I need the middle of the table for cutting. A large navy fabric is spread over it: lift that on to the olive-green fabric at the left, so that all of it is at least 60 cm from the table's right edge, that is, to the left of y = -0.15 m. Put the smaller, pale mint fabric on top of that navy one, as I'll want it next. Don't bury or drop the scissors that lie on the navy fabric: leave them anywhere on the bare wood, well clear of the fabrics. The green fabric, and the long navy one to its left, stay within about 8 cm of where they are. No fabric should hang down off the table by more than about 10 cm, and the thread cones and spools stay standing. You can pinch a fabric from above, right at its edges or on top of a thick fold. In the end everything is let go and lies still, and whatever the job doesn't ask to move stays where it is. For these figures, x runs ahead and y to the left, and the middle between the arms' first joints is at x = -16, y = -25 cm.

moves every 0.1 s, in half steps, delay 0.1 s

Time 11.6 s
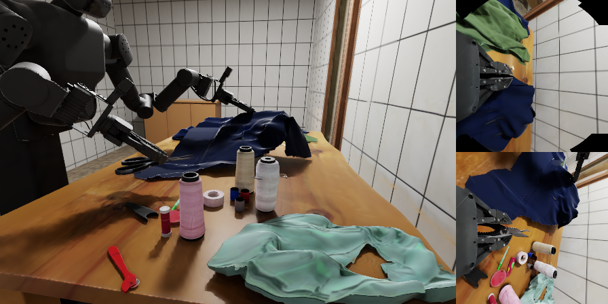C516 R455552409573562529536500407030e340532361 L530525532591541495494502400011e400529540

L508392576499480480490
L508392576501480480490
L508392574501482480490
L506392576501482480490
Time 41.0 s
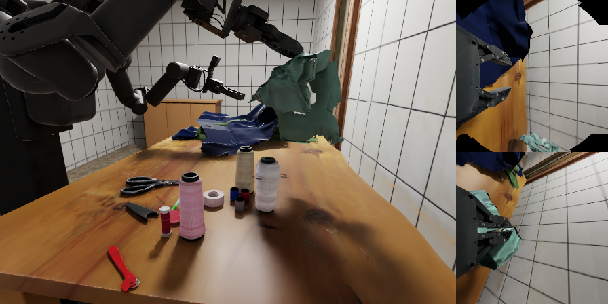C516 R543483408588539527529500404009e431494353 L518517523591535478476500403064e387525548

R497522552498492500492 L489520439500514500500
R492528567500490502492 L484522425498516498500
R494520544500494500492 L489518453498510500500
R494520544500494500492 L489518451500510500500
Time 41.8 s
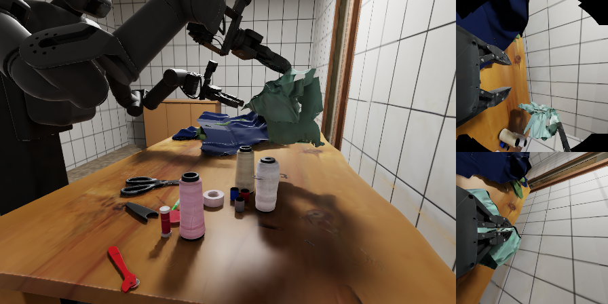C516 R541491427585539535539500408009e432498360 L514523501587533463461500408064e385527547

R497524550500494500492 L487520439500514500500
R491530563500492502492e506514530 L484522429498516500500
R493522546500494502492 L491514450500510498500
R496516536500494502492 L492512458500508500500
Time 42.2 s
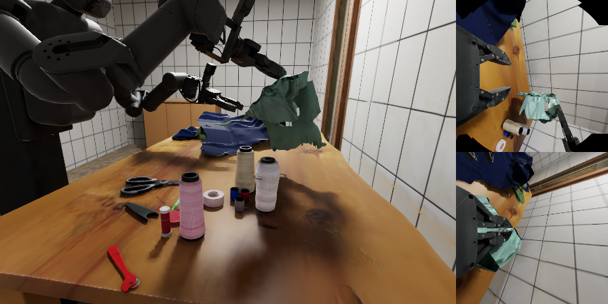C516 R541495436583540539542500409009e433500363 L512526490584532456453500412064e385527546

R498514532 L492510460500510500500
R496514532500496500492 L494506464500508498500
R497510526500496500492 L494508472500506498500e499508490
R497512522 L495508476
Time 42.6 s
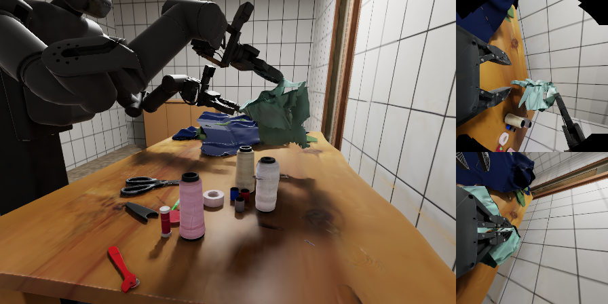C516 R540498442582540541545500411009e433501366 L510528482581532451448501414064e385528545

R499508518500496500492 L497504480498504500500
R499506516e504490494 L497500484
R499506510e504488492 L499502488500502500500
R500502506 L499502488500504500500
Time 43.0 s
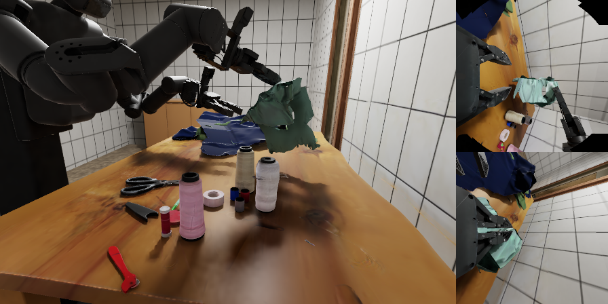C516 R540499445581540543547500412009e434500366 L510529480580532449447500415064e386529544

R500502508 L499502488
R501502510498498500492 L499502490
R499502510 L500502492
R500498504 L500500496
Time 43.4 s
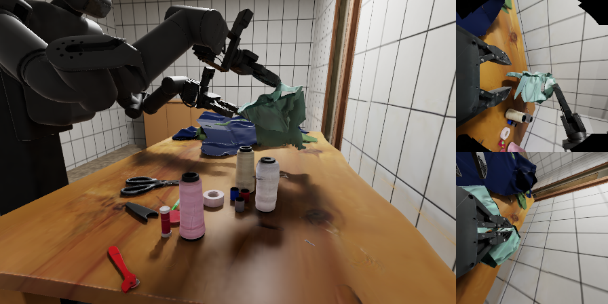C516 R540500446581540543547500412009e434500366 L510529478579532448445500416064e386529544

R500498502
hold
hold
hold
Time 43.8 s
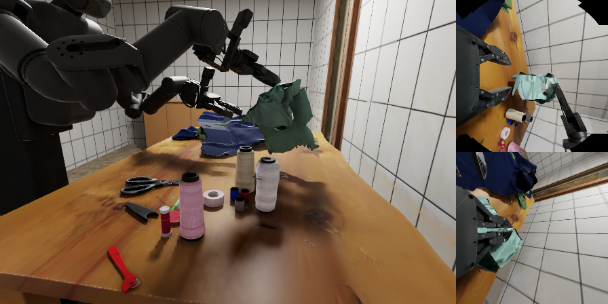C516 R540500446581540543547500412009e434499366 L510529478580532448445500416064e386529544

hold
hold
hold
hold
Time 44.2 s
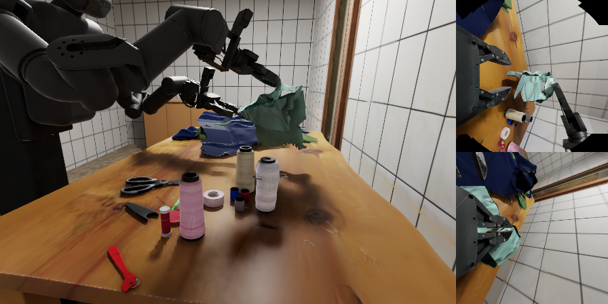C516 R540500446581540543547499412009e434499366 L510529477580532448445500416064e386529544

hold
hold
hold
hold
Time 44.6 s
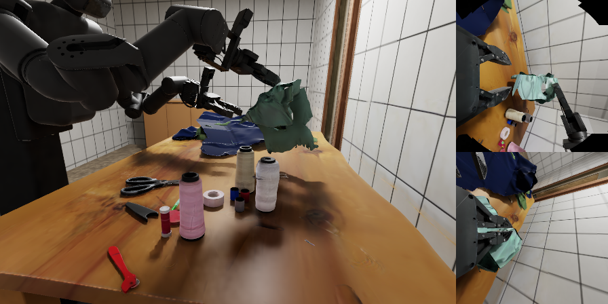C516 R540500446581540543547499412009e434499366 L510529477580532448445500416064e386529544

hold
hold
hold
hold
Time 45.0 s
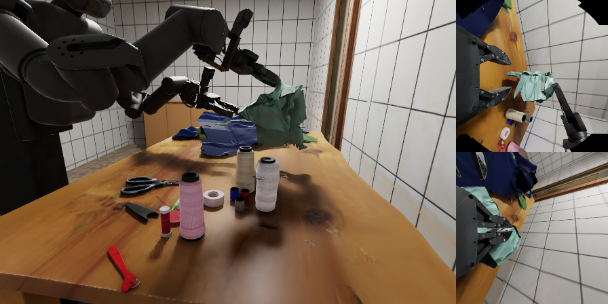C516 R540500446581540543547499412009e434499366 L510529477580532448445500416064e386529544

hold
hold
hold
hold
